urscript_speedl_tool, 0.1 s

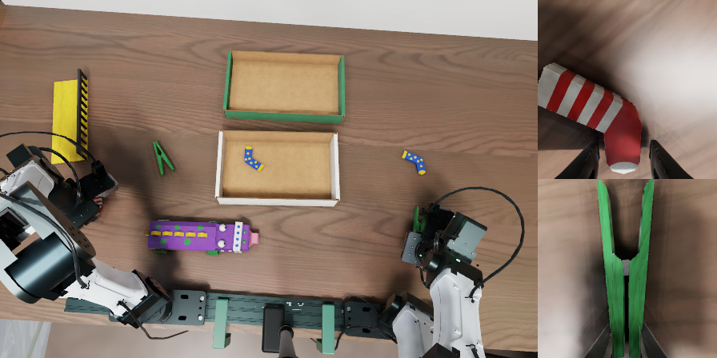R 352 910 146, 10 92 39, 97 0 -25, 15. L -409 907 212, 1 100 -2, 71 -2 -70, 31. Camera 925, 1 95 31, 100 -1 0

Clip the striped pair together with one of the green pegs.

speedl(in_tool([0.018, -0.003, -0.061, 0.02, -0.04, 0.01]), a=5) # right
rq_move(255) # right
speedl(in_tool([0.001, -0.008, 0.034, 0.03, 0.00, 0.00]), a=5) # left
rq_move(167) # left
